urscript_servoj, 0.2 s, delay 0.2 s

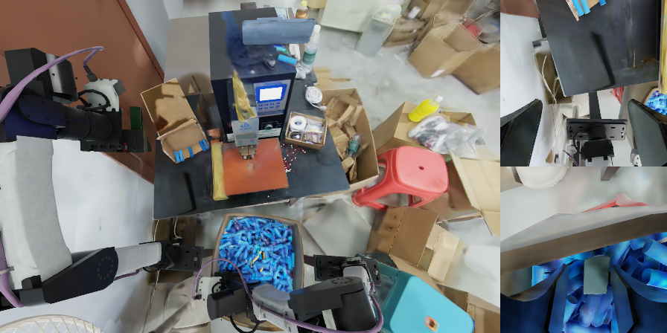R joints 103 120 54 9 7 12, -82 102 -69, -1 55 -83, 100 -1 -2, 42. L joints 11 85 110 -87 4 9, 273 346 315, 47 2 -88, 2 -100 -1, 87. Camera 56 10 728, 39 5 -92, 6 -100 -3
servoj([1.8011, 2.0931, 0.9449, 0.1527, 0.1207, 0.2155]) # right
rq_move(131) # right
servoj([0.1886, 1.4845, 1.9254, -1.5237, 0.0747, 0.1528]) # left
rq_move(0) # left

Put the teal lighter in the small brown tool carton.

servoj([1.7932, 2.0991, 0.9398, 0.1468, 0.1262, 0.2125]) # right
rq_move(148) # right
